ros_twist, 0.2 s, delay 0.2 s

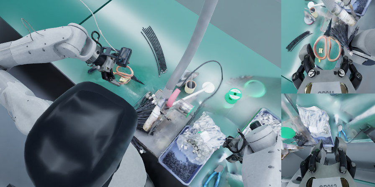R 386 -278 157, 5 18 -98, -27 -94 -19, 36. L 330 209 228, 35 -58 -74, -90 -42 -9, 90. Camera 17 -169 1094, 31 28 -91, 67 -74 0

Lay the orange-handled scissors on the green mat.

right_twist: {linear: {x: -0.019, y: -0.051, z: -0.068}, angular: {x: -0.26, y: 0.02, z: 0.48}}
right_gripper: {position: 0.037}
left_twist: {linear: {x: -0.004, y: 0.120, z: -0.061}, angular: {x: -0.05, y: 0.11, z: 0.27}}
left_gripper: {position: 0.085}
